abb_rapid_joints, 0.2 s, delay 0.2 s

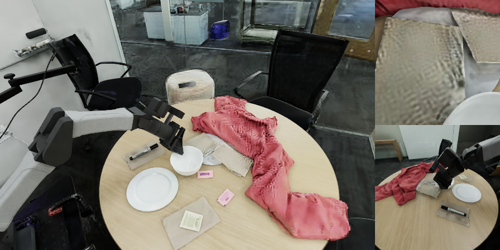R joints 11 150 124 -26 17 -1, 608 64 56, 64 -17 -75, 1 -97 24, 37. Camera 345 -495 689, 38 68 -63, 84 -54 -8
MoveAbsJ [10.8,150.0,124.4,-25.6,17.1,-1.0], vmax, fine, tool0;
g_MoveTo 36.8;

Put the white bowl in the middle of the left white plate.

MoveAbsJ [10.8,150.5,125.7,-26.6,17.7,-0.8], vmax, fine, tool0;
g_MoveTo 36.6;
